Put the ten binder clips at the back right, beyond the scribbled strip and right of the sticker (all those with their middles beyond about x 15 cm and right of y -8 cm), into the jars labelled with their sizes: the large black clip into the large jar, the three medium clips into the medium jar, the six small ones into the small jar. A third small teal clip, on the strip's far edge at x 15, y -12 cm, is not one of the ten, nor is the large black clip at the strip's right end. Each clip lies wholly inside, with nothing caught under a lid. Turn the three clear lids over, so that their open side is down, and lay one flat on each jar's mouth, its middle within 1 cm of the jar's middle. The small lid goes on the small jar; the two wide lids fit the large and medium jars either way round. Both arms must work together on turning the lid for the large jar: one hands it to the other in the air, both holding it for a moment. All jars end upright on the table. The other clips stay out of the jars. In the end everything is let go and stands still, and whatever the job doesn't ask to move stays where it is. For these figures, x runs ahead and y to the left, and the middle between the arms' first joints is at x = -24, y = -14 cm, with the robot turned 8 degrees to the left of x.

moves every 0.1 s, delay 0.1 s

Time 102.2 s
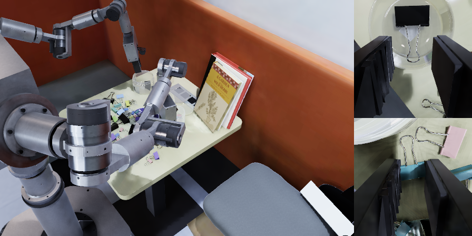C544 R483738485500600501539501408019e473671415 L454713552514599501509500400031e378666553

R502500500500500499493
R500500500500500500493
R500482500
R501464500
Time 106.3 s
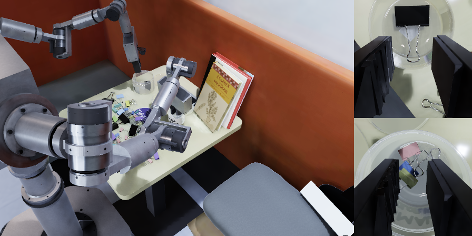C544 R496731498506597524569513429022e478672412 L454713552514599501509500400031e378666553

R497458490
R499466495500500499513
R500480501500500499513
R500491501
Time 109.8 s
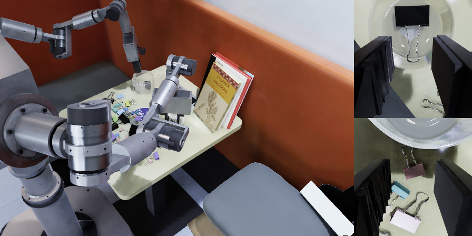C544 R491734482499600501599501486035e476670414 L454713552514599501509500400031e378666553

R500514501
R500509500
R500504500
R500503500
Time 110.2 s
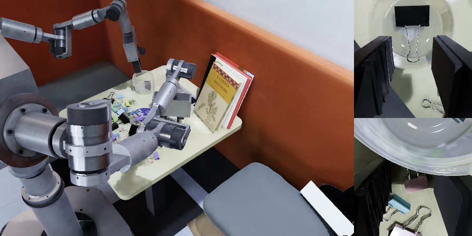C544 R492738483500600501599500487035e477670414 L454713552514599501509500400031e378666553

R500502500499501500476
R500501500499501500476
R500499500500500500492
R500500500500500500492
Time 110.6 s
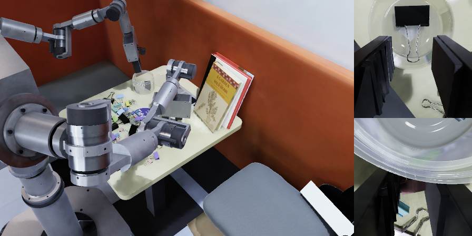C544 R492739483500600500599500486020e477670414 L454713552514599501509500400031e378666553

R500500500500500500492
R500482500
R500463500
R501458502
R501458502
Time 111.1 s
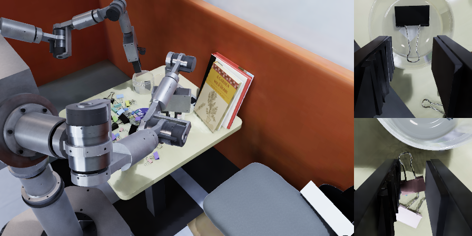C544 R491729482500600499599500486020e477668415 L454713552514599501509500400031e378666553

R501476502
R501494501
hold
hold
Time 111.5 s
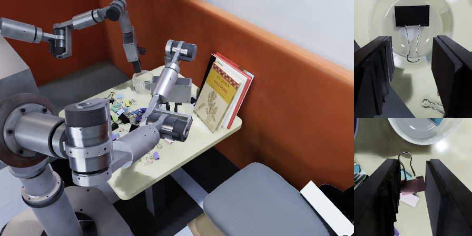C544 R491720483500600500599500486020e478666417 L454713552514599501509500400031e378666553

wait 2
R502502508505500499490e499504497
R508504526514500496490e497512492
R513502536519500494490e495515489
R510499527515500496490e496512491
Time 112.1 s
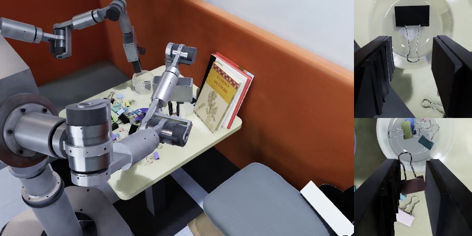C544 R495721490504599514599498485019e478669415 L454713552514599501509500400031e378666553

R503500510506500499490e498505496
hold
hold
hold
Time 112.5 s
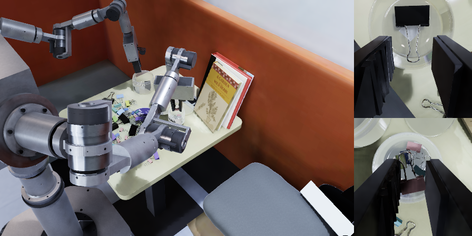C544 R497721495507597523599497485019e477671413 L454713552514599501509500400031e378666553

hold
R499504500
R498507501
R499510502
R501513503
R501512503
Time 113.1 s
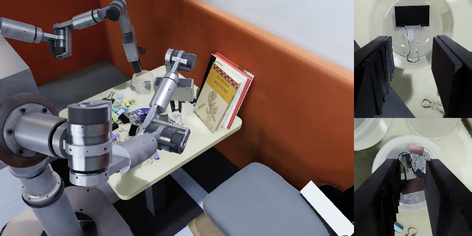C544 R496723496507597524599497485019e476672413 L454713552514599501509500400031e378666553

R500512502
R500513502
R501513502e505498500
R501508501e506497501
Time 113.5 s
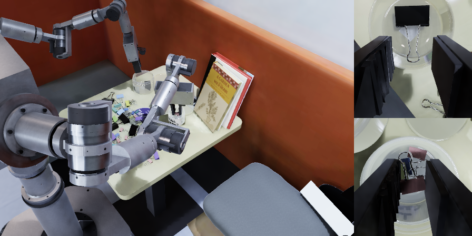C544 R496729498506597524599498485019e476672412 L454713552514599501509500400031e378666553

R501503499499500500514
hold
R500500501500500500493
R500500500500500500489
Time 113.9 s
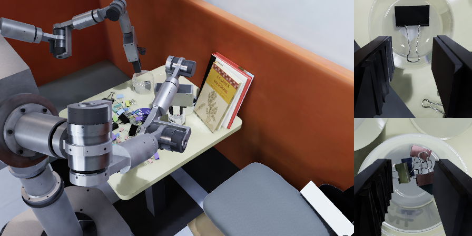C544 R496731498506597523599497486029e477672412 L454713552514599501509500400031e378666553

hold
hold
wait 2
R499481496
R497461491
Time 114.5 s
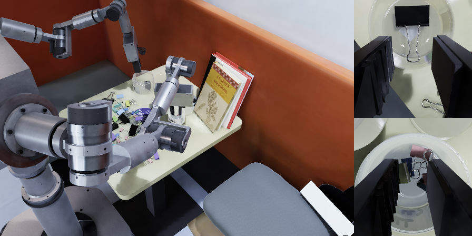C544 R496730497506597523599497486022e477672413 L454713552514599501509500400031e378666553

R499467495500500499516
R501480500500500499516
R500490501
R500498501
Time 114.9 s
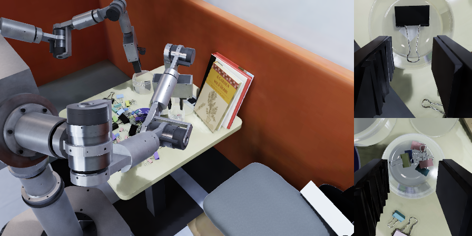C544 R495718495506597522599497486038e478670413 L454713552514599501509500400031e378666553

hold
hold
R499501497500502501500e501502498
R498505489498506502500e502505495
R497510479496511504500e504508491
